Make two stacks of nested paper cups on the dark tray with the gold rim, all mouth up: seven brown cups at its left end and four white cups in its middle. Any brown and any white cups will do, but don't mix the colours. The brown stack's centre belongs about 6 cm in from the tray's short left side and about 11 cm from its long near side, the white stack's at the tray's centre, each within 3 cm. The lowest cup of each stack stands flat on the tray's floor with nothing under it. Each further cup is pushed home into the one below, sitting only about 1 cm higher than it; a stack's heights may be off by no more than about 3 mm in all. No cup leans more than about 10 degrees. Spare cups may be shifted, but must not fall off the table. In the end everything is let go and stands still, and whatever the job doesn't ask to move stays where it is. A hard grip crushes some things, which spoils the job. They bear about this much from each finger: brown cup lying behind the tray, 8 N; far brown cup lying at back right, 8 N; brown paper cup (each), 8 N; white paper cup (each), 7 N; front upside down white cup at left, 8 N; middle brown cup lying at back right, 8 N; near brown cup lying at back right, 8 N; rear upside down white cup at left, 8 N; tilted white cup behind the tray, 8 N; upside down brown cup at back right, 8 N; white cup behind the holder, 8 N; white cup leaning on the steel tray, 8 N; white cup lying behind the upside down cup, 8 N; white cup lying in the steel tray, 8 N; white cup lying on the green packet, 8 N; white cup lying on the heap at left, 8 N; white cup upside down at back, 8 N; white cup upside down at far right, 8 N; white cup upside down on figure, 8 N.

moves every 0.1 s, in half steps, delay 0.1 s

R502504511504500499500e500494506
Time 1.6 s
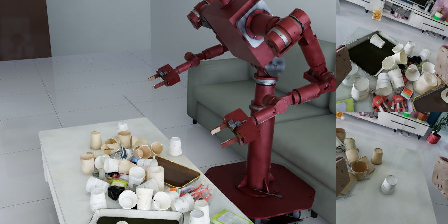C520 R473659800412537469457472586074e596612860 L544658601412536469458469585074e670617658

R509508535517494500500e501476528 L499496497
R514516573534488500500e495450554 L499496497
R519520605548484498500e490426573
R520514626560478498500e478402590
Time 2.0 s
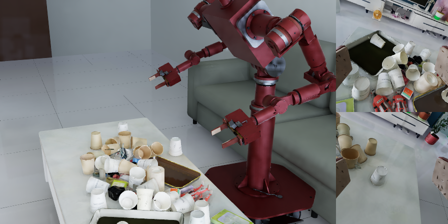C520 R475662812414543472453458578074e595604867 L544659601412536469458469585074e670617658

R515502635568470499500e461382596
R505490632575458499500e439366599
R493480612575450498500e413360592
R480476580571444498500e389366577
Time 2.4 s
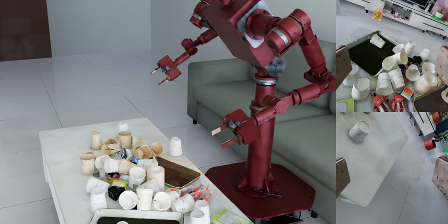C520 R476662841421556477439428533074e584580886 L544658601412536469458469585074e670617658

R470480542565436498500e366374558
R461486501558430498500e347394540
R466500464548430496500e339418520
R472514430537430498500e337446503
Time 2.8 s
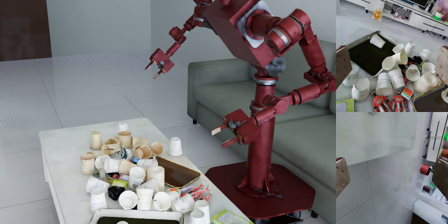C520 R467657848433568472440427467074e556556898 L544658601412535469458469585074e670617658

R487530406529432498500e341474487
R502538394520436497500e357496478
R515540395512446496500e381514472
R526540405506456496500e406524472
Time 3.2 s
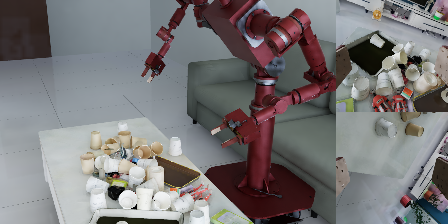C520 R463663830449576459465438430074e525550896 L544658601412535469458469585074e670617658

R528532427502468494500e434522478
R515514452501480498500e461514486
R508504479501492498500e487506495
R506502494
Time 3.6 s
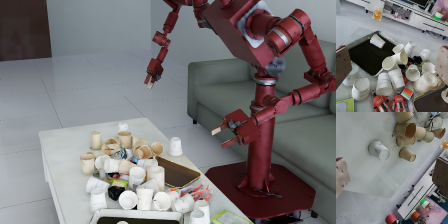C520 R467668817460578451478440423074e512553892 L544658601412535469458469585074e670617658

R508502496
R508500496
R507500498
R505500498
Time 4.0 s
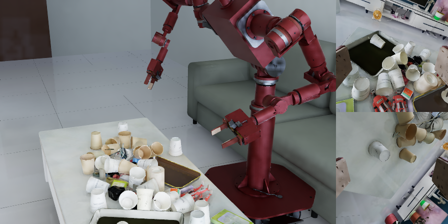C520 R467668817460578452478441422074e511553892 L544658601412535469458469585074e670617658

R503500497
hold
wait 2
R496506499501498503500e496506499
R486520497509492505500e478516490
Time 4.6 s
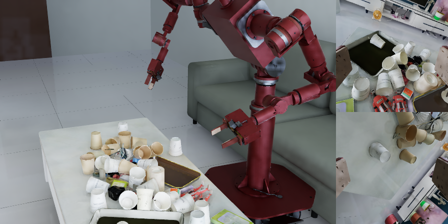C520 R467668816460578451479441422074e510554891 L544658601412535469458469585074e670617658

R475540493520482509500e454528479
R459556479525474513500e434546465
R450570463527470518500e424564451
R446580442530468524500e421586437
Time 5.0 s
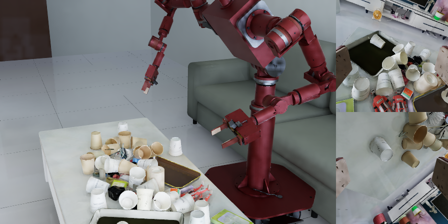C520 R460678813460581458496452412074e501562885 L544658601412535469458469585074e670617658

R448586420529468525500e429604425
R457590395527470527500e442624413
R470588376522476527500e462636405
R486580367517484523500e487642400
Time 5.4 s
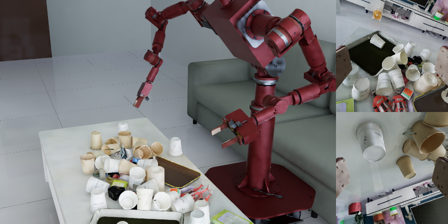C520 R449696795452581466524475406074e488584869 L544658601412535469458469585074e670617658

R509574369516490521500e512642396
R529568379515498518500e536636396
R543558399512506513500e554624403
R555548414512510507500e565606409
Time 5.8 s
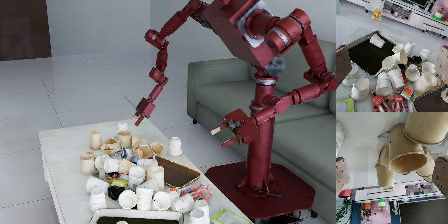C520 R450711769441576473532491406074e490613848 L544658601412535469458469585074e670617658

R553538436513512505500e567584420
R552532455510512502500e562564435
R545522470507510498500e549542452
R528510482505506498500e529522472
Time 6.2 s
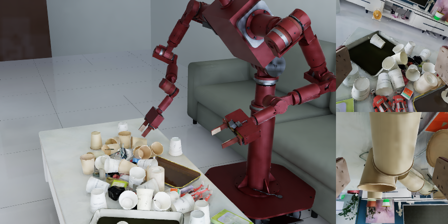C520 R461719757438577485524500403074e503630832 L544658601412535469458469585074e670617658

R511504493e510508489
hold
hold
hold
